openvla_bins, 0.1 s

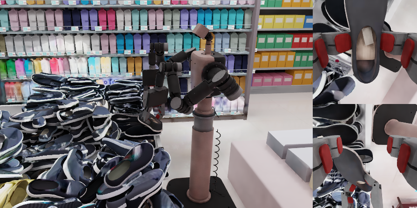R -23 14 1988, 2 98 19, 100 -4 7, 106. L -28 120 1835, -15 80 58, 84 -20 50, 24. Camera 1015, 0 -94 -34

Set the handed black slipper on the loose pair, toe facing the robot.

128 128 129 128 128 128 255 128 127 130 128 134 131 5
